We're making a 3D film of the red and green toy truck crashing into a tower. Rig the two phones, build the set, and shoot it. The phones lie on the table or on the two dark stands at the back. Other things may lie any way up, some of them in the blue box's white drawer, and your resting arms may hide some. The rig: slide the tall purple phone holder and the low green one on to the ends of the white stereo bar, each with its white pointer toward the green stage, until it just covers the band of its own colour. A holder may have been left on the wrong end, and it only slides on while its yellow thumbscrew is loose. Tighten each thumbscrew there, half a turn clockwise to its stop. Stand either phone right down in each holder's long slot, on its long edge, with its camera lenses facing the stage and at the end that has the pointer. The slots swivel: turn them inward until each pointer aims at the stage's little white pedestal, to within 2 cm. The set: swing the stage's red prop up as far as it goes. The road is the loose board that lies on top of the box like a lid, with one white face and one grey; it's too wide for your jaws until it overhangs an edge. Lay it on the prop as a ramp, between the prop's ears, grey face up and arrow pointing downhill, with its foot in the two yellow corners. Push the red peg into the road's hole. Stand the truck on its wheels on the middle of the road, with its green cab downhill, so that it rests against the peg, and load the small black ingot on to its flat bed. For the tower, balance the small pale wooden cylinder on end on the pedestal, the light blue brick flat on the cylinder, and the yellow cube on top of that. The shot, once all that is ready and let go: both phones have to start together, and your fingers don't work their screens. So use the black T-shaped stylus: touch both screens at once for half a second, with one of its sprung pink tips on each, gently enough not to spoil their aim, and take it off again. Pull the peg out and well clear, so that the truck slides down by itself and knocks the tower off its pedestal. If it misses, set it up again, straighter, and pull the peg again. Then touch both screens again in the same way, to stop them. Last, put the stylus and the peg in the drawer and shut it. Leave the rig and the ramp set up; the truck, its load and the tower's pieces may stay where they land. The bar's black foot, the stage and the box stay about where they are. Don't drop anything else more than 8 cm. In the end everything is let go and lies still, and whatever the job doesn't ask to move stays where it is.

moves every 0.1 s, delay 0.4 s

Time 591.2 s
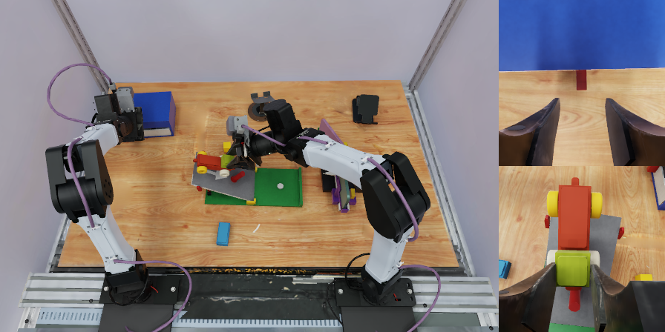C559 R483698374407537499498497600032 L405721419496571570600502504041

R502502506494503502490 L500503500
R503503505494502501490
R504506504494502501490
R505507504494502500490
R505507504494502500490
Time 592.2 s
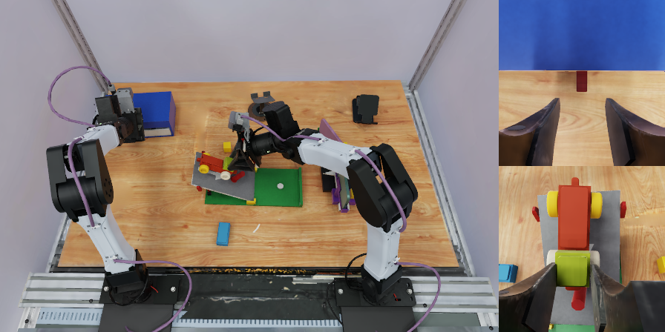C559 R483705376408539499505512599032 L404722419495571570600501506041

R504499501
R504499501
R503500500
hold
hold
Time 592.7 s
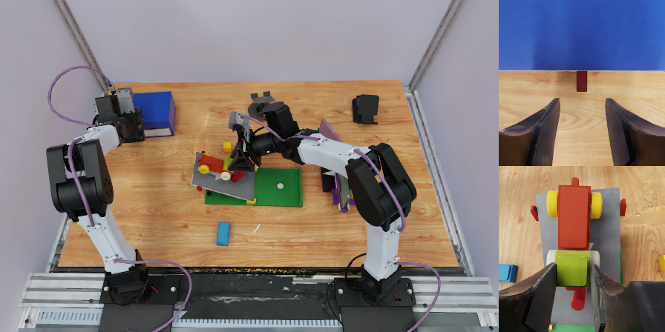C559 R483705377408538500505514599032 L404722419495571570600501506041

hold
hold
hold
R495500504506500501490
R490501507512500503490
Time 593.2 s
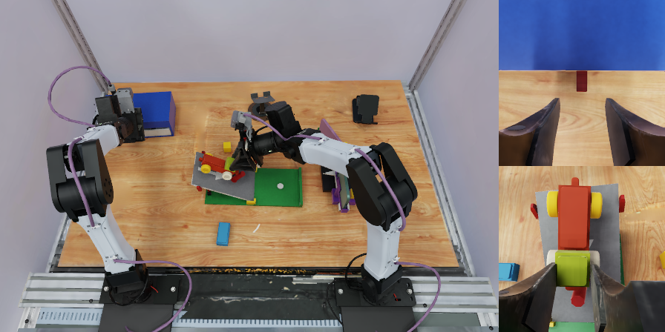C559 R484705377407538499505515599032 L404722419495571570600501506041

R490501507512500503490
R492505506510500502490
R492508503508500500490
R493511500507500499490
R493513498506500499490
R495513498505501498490
R496512499504501498490
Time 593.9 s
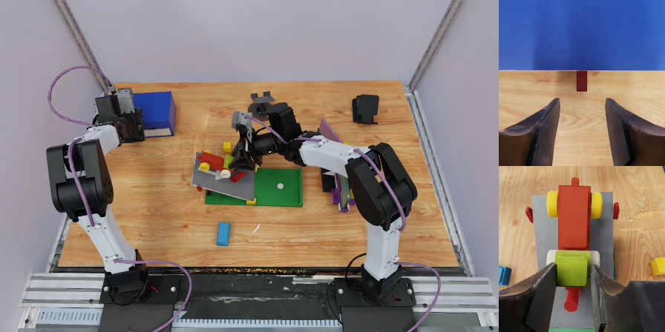C559 R483705378406534502505508600032 L404722419495571570600501506041

R497511500503501498490
R496509500503501498490
R496508501503501498490
R496507501503501498490
R496506501503501498490
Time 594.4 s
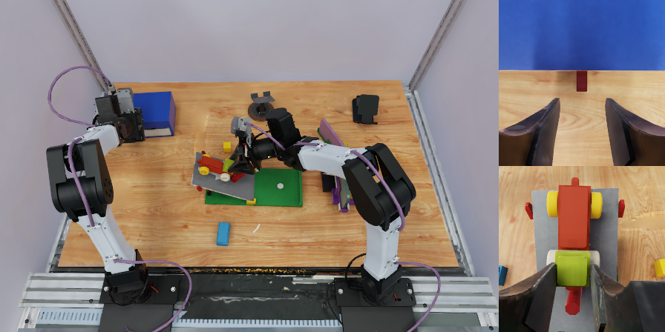C559 R483708377406534501504507600032 L404722419495571570600501506041

R496506501503501498490
R496506501503501498490
R497505501
R499504501
R500502502
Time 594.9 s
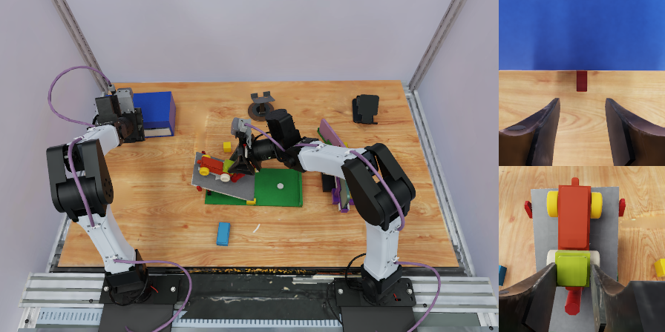C559 R482709377406534502504506600032 L404722419495571570600501506041

hold
hold
hold
hold
R498497501502500502490
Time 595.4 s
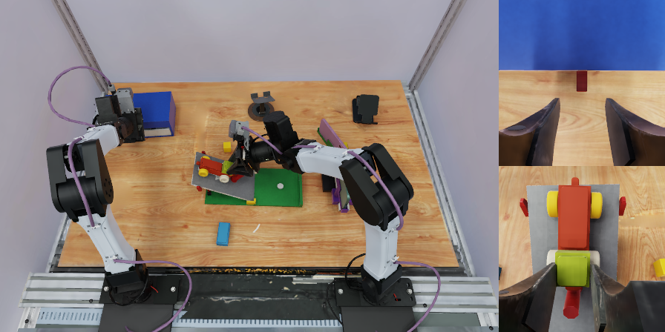C559 R482710377407536504505503600032 L404722419495571570600501506041

R497494503505499505490
R497496502506499505490
R498498500506499505490
R499501498505499504490
R500504497504499504490
R500503497503499503490
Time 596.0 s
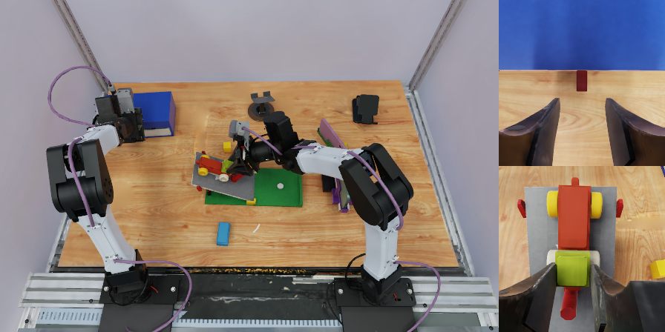C559 R481710378406533505505500600032 L404722418495571570600501506041

R499503497
R499501498
R499501498
R499501497
R499501497
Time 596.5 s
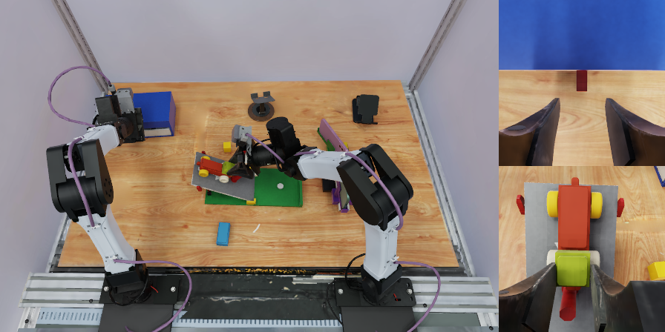C559 R482712377405530506505495600032 L404722418495571570600501506041

R499501497498499500526
R499501497498499500526
R500501497498499500525
R500500498
hold
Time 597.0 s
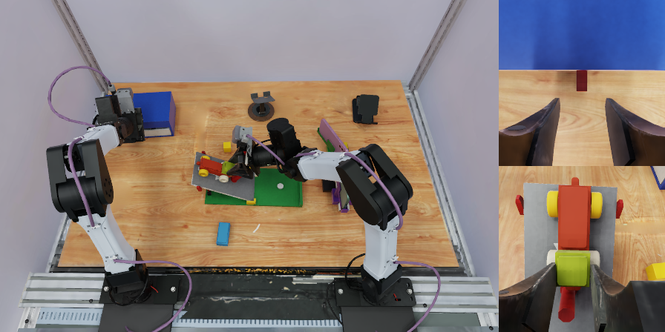C559 R482712377405529507505495600032 L404722418495571570600501506041

hold
hold
R502500498
R504499498498500499500
R506496498
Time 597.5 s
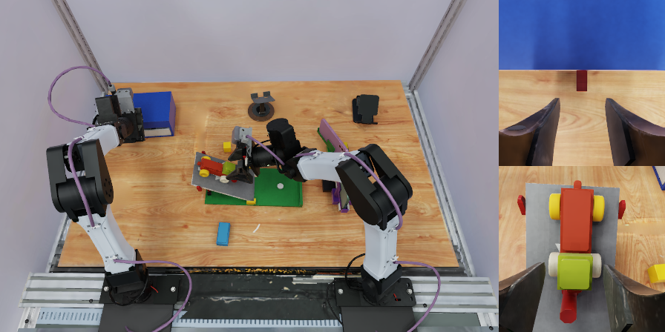C559 R481712377404529505504495600056 L404722418495571570600501506041

R508494498
R511491498498500498500
R512486498
R514481499
R515473500
